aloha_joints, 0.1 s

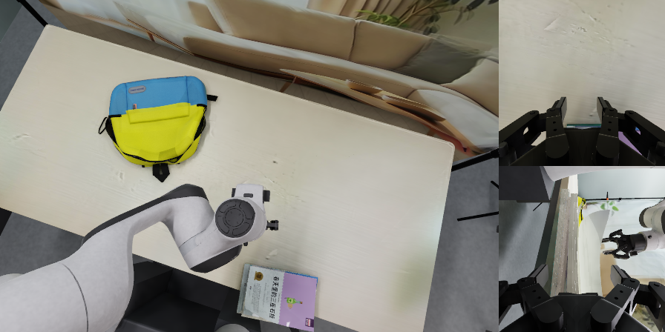R joints -88 43 -11 -139 40 86 39, 110 -383 40, 72 69 0, 1 -1 100, 85. L joints -52 8 5 -133 -7 148 -99, 368 -184 147, 5 -13 -99, 20 -97 13, 43. Camera 324 -178 1003, 23 7 -97, 28 -96 0
[-0.911, 0.132, 0.089, -2.330, -0.114, 2.584, -1.729, 0.50, -1.528, 0.750, -0.199, -2.418, 0.690, 1.496, 0.675, 0.99]

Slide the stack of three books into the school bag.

[-0.840, 0.038, 0.095, -2.440, -0.295, 2.652, -1.487, 0.50, -1.505, 0.721, -0.182, -2.479, 0.754, 1.560, 0.667, 1.00]
